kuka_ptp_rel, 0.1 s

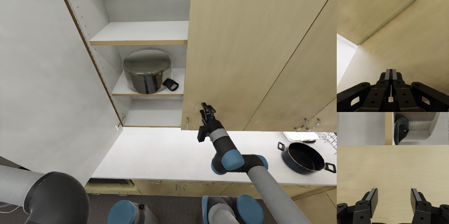R joints -183 -119 144 -205 -76 -90, 396 -119 660, 98 19 0, 0 0 100, 45. L joints -102 -88 88 -31 -149 98, 146 616 625, 75 -60 -26, -19 -59 78, 1. Camera -83 62 1161, 68 0 -73, -3 -100 -2

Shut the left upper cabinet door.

R: GRIP(45.1)
L: PTP_REL {A1 -0.02, A2 -0.20, A3 0.77, A4 1.39, A5 -0.27, A6 -0.20}
L: GRIP(0.0)
